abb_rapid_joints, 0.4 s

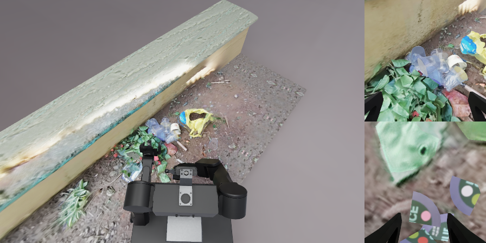R joints -39 -1 106 -43 -39 17 30, 304 64 28, 0 25 -97, 100 0 0, 53. L joints -5 -6 1 105 4 0 -33, 439 238 325, 92 1 -38, 0 -100 -4, 99. Camera -165 29 1596, 53 0 -85, 3 -100 2
T_ROB_R: MoveAbsJ [-38.7,-0.9,106.3,-43.1,-38.9,17.1,30.2], vmax, fine, tool0;
T_ROB_R: g_MoveTo 52.8;
T_ROB_L: MoveAbsJ [-4.7,-5.9,0.6,105.0,3.9,0.3,-32.9], vmax, fine, tool0;
T_ROB_L: g_MoveTo 99.0;

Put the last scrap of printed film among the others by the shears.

T_ROB_R: MoveAbsJ [-39.1,0.2,105.9,-46.7,-39.1,16.3,32.4], vmax, fine, tool0;
T_ROB_R: g_MoveTo 54.4;
